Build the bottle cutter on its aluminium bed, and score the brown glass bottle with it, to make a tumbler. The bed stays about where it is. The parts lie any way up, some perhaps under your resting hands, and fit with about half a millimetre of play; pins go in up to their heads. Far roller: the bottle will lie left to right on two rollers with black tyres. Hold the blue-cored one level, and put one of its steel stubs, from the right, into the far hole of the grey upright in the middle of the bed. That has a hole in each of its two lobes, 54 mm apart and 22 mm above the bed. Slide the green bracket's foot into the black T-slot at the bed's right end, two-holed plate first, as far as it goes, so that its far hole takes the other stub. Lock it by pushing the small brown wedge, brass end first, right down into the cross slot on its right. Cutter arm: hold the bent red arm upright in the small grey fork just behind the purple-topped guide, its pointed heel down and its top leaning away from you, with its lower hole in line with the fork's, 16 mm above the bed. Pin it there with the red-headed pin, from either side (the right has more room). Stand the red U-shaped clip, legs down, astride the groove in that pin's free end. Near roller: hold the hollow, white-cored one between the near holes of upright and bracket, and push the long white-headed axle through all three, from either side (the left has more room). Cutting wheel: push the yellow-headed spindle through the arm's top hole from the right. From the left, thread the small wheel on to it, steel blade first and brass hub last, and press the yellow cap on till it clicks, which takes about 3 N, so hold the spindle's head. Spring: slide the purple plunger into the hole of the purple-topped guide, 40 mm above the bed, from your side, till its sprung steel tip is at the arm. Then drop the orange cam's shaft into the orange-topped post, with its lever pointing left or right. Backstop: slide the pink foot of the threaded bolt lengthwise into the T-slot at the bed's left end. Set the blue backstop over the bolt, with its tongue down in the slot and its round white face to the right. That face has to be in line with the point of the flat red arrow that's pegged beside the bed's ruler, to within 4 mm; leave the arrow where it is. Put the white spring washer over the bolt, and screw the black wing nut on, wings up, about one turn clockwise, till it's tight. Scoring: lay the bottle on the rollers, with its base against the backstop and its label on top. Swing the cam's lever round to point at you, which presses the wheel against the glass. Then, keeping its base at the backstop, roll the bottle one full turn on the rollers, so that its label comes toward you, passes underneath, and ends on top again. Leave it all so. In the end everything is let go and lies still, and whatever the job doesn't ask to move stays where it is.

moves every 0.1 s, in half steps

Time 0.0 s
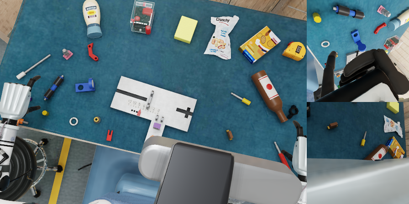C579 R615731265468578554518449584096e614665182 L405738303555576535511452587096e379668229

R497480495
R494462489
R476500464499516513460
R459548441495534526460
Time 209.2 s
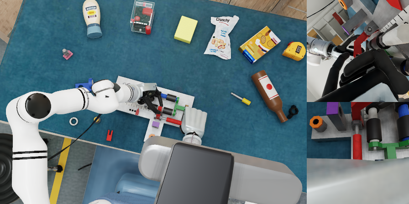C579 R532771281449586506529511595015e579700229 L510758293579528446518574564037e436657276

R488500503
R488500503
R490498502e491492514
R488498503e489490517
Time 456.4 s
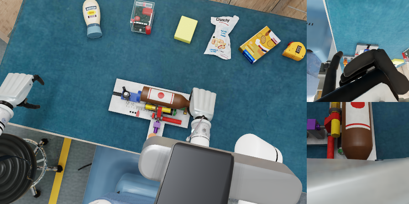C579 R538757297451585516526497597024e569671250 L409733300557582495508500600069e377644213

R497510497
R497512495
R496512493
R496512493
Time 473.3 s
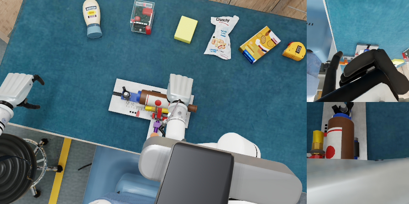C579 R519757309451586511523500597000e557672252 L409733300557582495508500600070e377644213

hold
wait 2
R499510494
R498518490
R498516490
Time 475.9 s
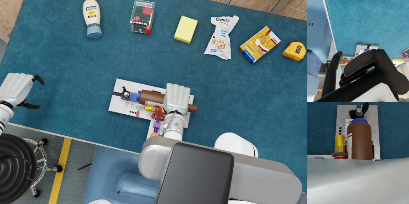C579 R516753300451586511522500598000e556672252 L409733300557582495508500600071e377644213

R515500530
R508506529
R505506523
R506506519
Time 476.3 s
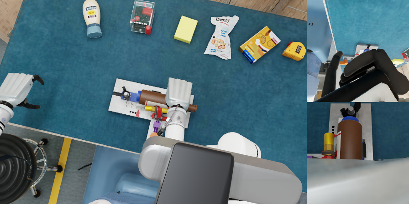C579 R518754305451586511522500598000e557671252 L409733300557582495508500600071e377644213

R505508515
R505510513
R503510512
R503510512
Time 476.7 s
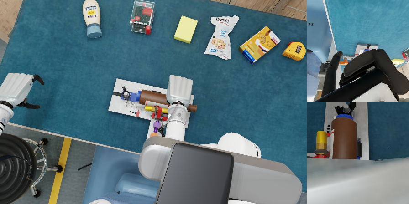C579 R519756308451586511522500597000e558672252 L409733300557582495508500600071e377644213

R503510512
R501506506
hold
hold
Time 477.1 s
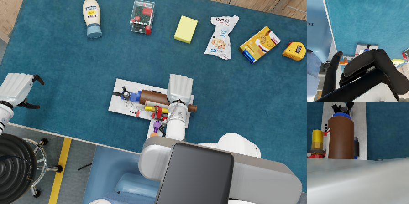C579 R519757309451586511522500597000e558673252 L409733300557582495508500600071e377644213

hold
R499510494
R498518490
R498512490
R498508490
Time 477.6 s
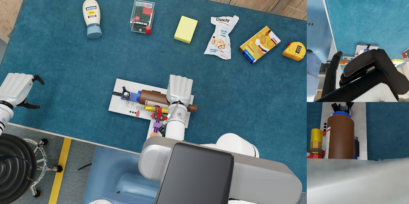C579 R519758309451586513522499597000e557674251 L409733300557582495508500600071e377644213

R495504485
R491502479
R489502476
R486502474
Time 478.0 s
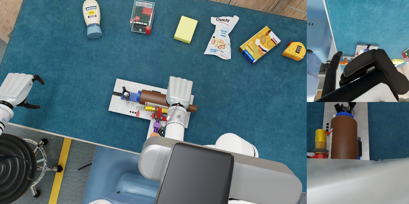C579 R518757307452587513523498597000e557674251 L409733300557582495508500600071e377644213

R486502472
R484502473
R484502473
R484500473
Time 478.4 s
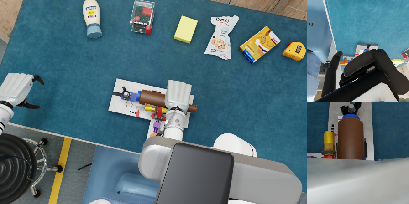C579 R517756303452587513523498597000e556674251 L409733300557582495508500600071e377644213

R484500473
R484502475
R485502479
R487504478
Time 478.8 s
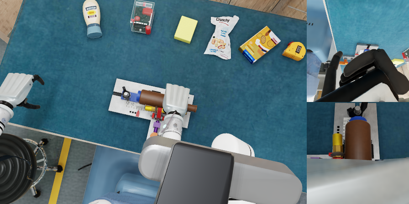C579 R516755300452587513523499597000e554674251 L409733300557582495508500600071e377644213

R488504482
R490504484
R493496485
R495488485
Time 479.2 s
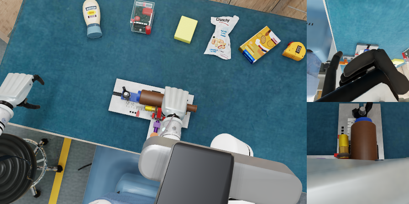C579 R514755297451587511522500597000e554674251 L409733300557582495508500600071e377644213

R509484514
R524486544
R523496550
R516504544
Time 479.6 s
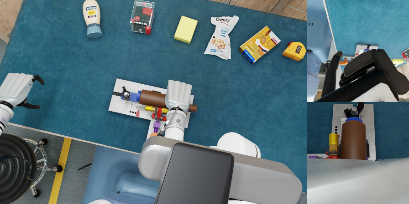C579 R517754303451586511522500598000e557672252 L409733300557582495508500600071e377644213

R510516537
R510524537
R506526517
R499522496
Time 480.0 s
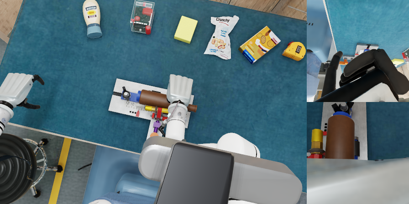C579 R519758309451586512522499597000e557673251 L409733300557582495508500600071e377644213

R498512490
R498506490
R495504485
R491502479
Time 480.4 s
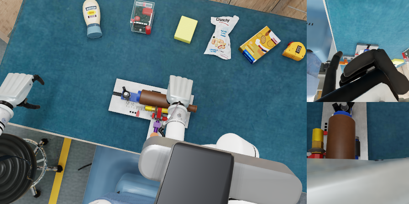C579 R519757308451586513523498597000e557674251 L409733300557582495508500600071e377644213

R489500476
R486500474
R484502475
R484502475
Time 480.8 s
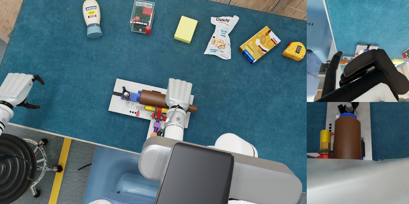C579 R518756305452587513523498597000e556674251 L409733300557582495508500600071e377644213

R484500475
R484500473
R484500475
R485500477
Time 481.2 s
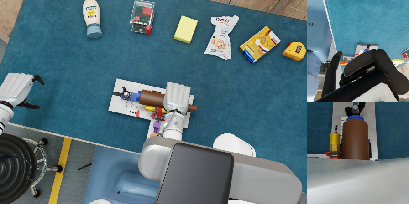C579 R516756301452587512523499597000e555674251 L409733300557582495508500600071e377644213

R487502478
R487504478
R488504482
R488504484
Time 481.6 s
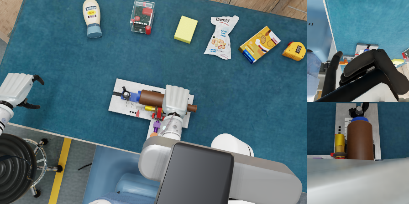C579 R515755299452587513523499597000e554675251 L409733300557582495508500600071e377644213

R492496483
R495488485
R509486512
R521486539
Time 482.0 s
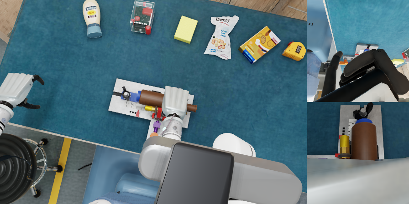C579 R515754298451586510522501598000e555673252 L409733300557582495508500600071e377644213

R520492537
R515498532
R508506527
R507504525
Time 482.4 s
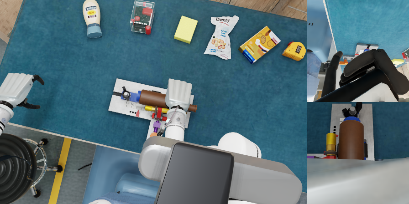C579 R518754304451586511522500598000e558671252 L409733300557582495508500600071e377644213

R506506519
R505508515
R505510513
R503510512
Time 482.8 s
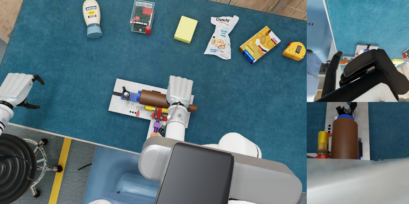C579 R519756307451586511522500597000e558672252 L409733300557582495508500600071e377644213

R503510512
R503510512
R501506506
hold
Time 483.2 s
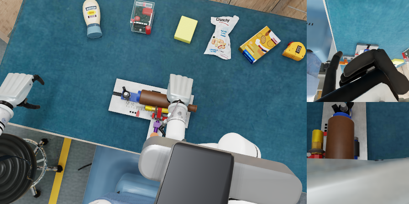C579 R519757309451586511522500597000e558673251 L409733300557582495508500600071e377644213

hold
hold
R499508496
R498516490
R498512490
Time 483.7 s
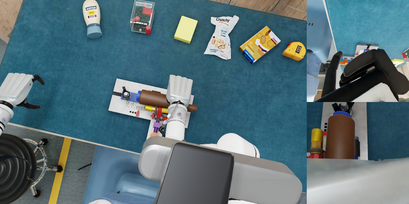C579 R519758308451586512522499597000e557674251 L409733300557582495508500600071e377644213

R498506492
R495502485
R491500479
R489500478
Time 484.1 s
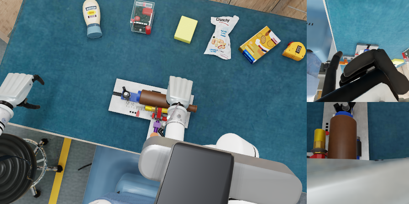C579 R519757307452587513523498597000e557674251 L409733300557582495508500600071e377644213

R487500476
R486500474
R484500475
R484500475
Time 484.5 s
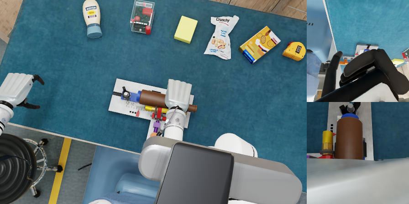C579 R517756304452587513523498597000e556674251 L409733300557582495508500600071e377644213

R484500475
R484500475
R485500477
R487502478
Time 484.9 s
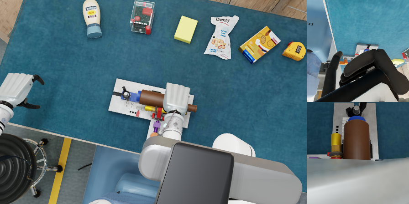C579 R516755300452587513523499597000e555674251 L409733300557582495508500600071e377644213

R487504478
R488504480
R488504484
R493496485
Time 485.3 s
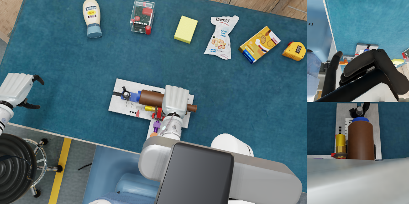C579 R515755298452587512523499597000e555675251 L409733300557582495508500600071e377644213

R494488483
R509486512
R524486544
R525496550
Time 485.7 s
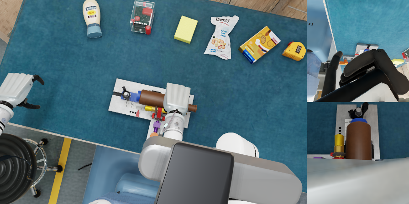C579 R517754301451586511522500598000e557672252 L409733300557582495508500600071e377644213

R516504544
R508516537
R510522539
R506526517
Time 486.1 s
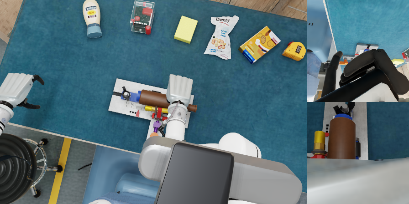C579 R519756308451586511522500597000e558673252 L409733300557582495508500600071e377644213

R499524496
R496512489
R498504490
R495502485
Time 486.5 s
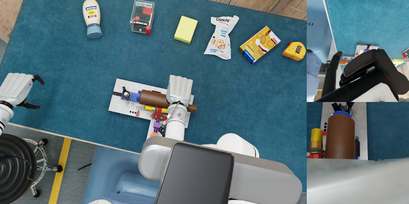C579 R519758308451586513523499597000e557674251 L409733300557582495508500600071e377644213

R492500481
R489500478
R486500474
R486500474
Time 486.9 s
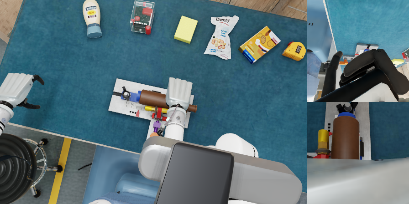C579 R518757305452587513523498597000e557674251 L409733300557582495508500600071e377644213

R484500475
R484500475
R484500475
R484500475
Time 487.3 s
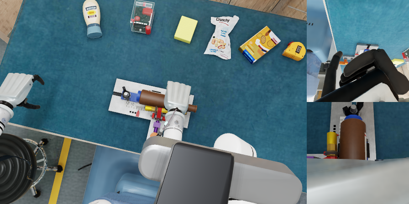C579 R517756302452587513523499597000e556674251 L409733300557582495508500600071e377644213

R485500477
R487502478
R487504478
R488504480
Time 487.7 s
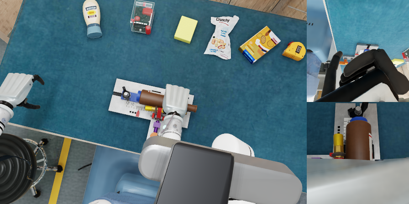C579 R515755299452587513523498597000e555675251 L409733300557582495508500600071e377644213

R488504484
R493496485
R494488483
R508486510
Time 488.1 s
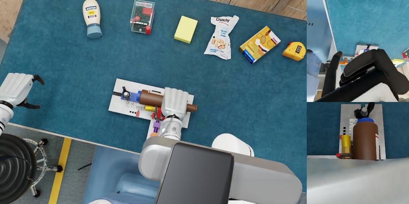C579 R514754297451587511522501598000e555674251 L409733300557582495508500600071e377644213

R520486537
R520492537
R515500532
R508506529
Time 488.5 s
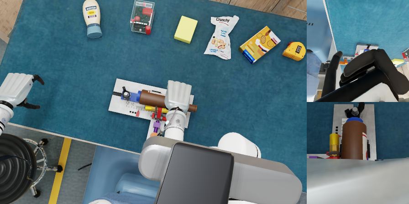C579 R517754303451586511522500598000e558672252 L409733300557582495508500600071e377644213

R507504525
R506506519
R505508515
R505508513
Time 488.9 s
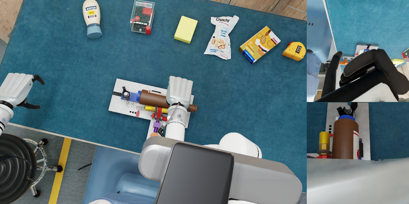C579 R518755307451586511522500597000e558672252 L409733300557582495508500600071e377644213

R503510512
R503510512
R503510512
R501506506
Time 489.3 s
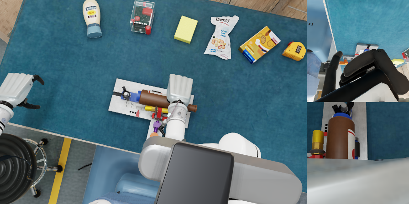C579 R519757309451586511522500597000e558673251 L409733300557582495508500600071e377644213

hold
hold
hold
R499508494
R498516490
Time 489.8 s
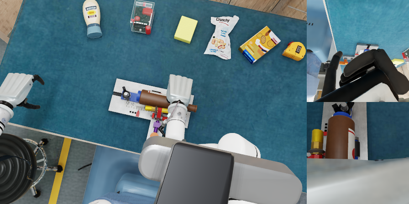C579 R519758309451586512522500597000e558674251 L409733300557582495508500600071e377644213

R498512490
R498506492
R497502484
R493500479
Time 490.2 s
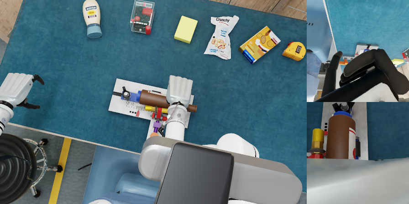C579 R519758308451586513523498597000e557675251 L409733300557582495508500600071e377644213

R489500478
R489500476
R486500474
R486500474
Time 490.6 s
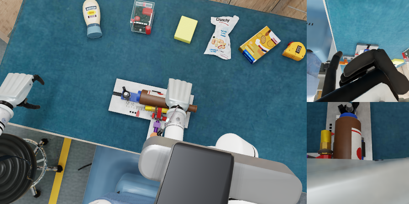C579 R518756305452587513523498597000e557675251 L409733300557582495508500600071e377644213

R484500475
R484500475
R485500477
R485500479
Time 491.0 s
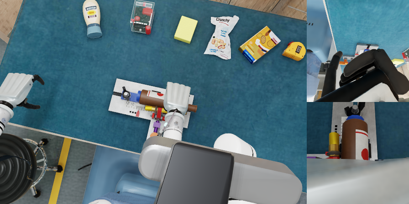C579 R516756301452587512523499597000e556675251 L409733300557582495508500600072e377644213

R485500479
R485502479
R488504482
R490504484
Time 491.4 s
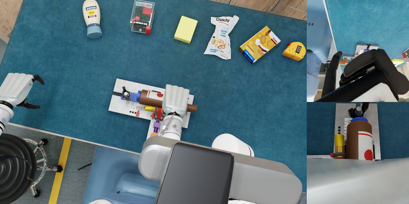C579 R515755299452587513523499597000e555675251 L409733300557582495508500600072e377644213

R493496485
R495486485
R508486510
R520488537
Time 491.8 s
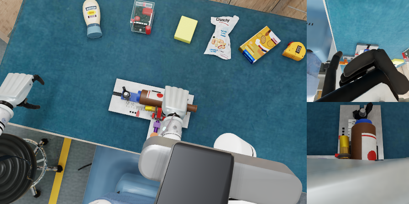C579 R515754298451586511522501598000e556673251 L409733300557582495508500600072e377644213

R520492535
R515498530
R508506527
R507506525
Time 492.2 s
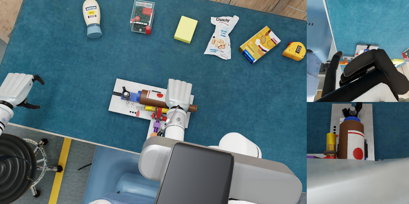C579 R518754304451586511522500597000e558672252 L409733300557582495508500600072e377644213

R506506519
R505506515
R505508513
R503510512
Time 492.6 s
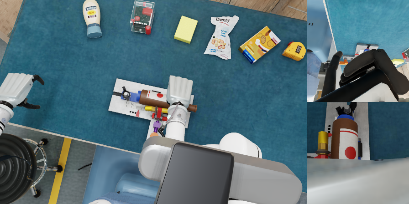C579 R518756307451586511522500597000e558673251 L409733300557582495508500600072e377644213

R502510510
R502508510
R501504506
hold
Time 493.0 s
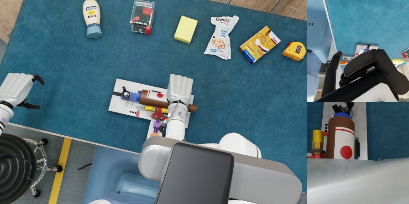C579 R519757309451586511523500597000e558673251 L409733300557582495508500600072e377644213

hold
hold
R499508496
R498516490
R498512490
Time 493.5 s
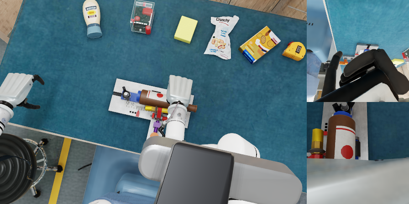C579 R519758308451586512522499597000e558674251 L409733300557582495508500600072e377644213

R498506492
R495502487
R492500481
R489500478
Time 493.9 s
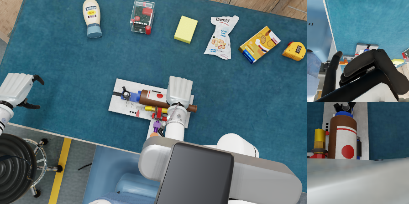C579 R519757307452587513523498597000e557675251 L409733300557582495508500600072e377644213

R487500476
R486500474
R484500475
R484500475
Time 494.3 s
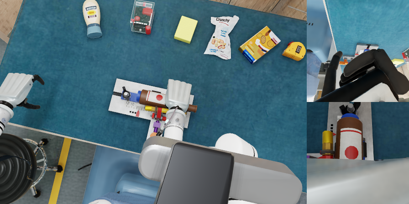C579 R517756304452587513523498597000e557675251 L409733300557582495508500600072e377644213

R484500475
R485500477
R485500479
R488500484
